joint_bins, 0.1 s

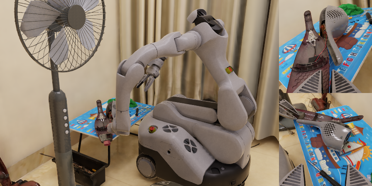R joints 15 -79 -83 -126 55 -33 28, 457 -74 198, 21 64 -74, 95 -30 0, 79. L joints -20 74 156 -84 -41 -55 20, 405 303 50, 70 -53 -47, -68 -69 -25, 17. Camera -689 1515 875, 56 -76 -34, -81 -59 0

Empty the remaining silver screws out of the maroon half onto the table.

128 128 128 128 128 128 128 171 129 127 128 128 128 128 128 38
